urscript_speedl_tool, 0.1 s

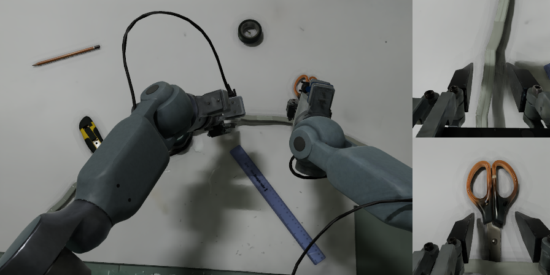R 232 1176 435, 11 83 55, 98 0 -20, 46. L 59 1160 397, 45 86 26, 22 18 -96, 35. Camera 1198, 0 96 29, 100 0 0

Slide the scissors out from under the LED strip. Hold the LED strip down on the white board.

speedl(in_tool([-0.011, -0.002, 0.004, 0.05, -0.01, -0.02]), a=5) # right
rq_move(244) # right
speedl(in_tool([0.001, -0.005, 0.011, 0.00, 0.00, 0.00]), a=5) # left
rq_move(255) # left
